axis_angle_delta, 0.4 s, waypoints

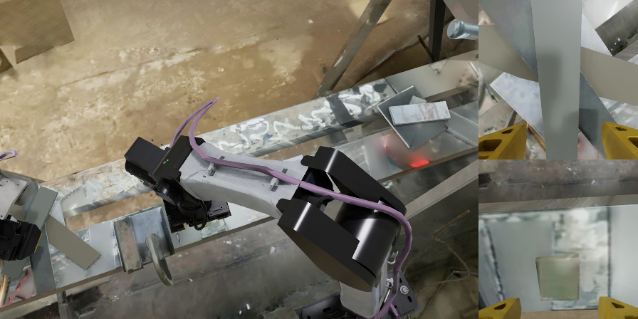R 256 -22 32, -2 0 -100, -7 -100 0, 53. L 333 293 64, 12 -10 -99, -60 -80 1, 53. Camera 39 -17 804, 36 -14 -92, -36 -93 0

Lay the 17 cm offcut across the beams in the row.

right position: -0.2 -0.1 -2.6; rotation: 0.05 -0.08 -1.00 1.3; gripper: 5.2
left position: 0.2 0.1 -4.3; rotation: 0.29 -0.96 0.02 0.5; gripper: 5.4
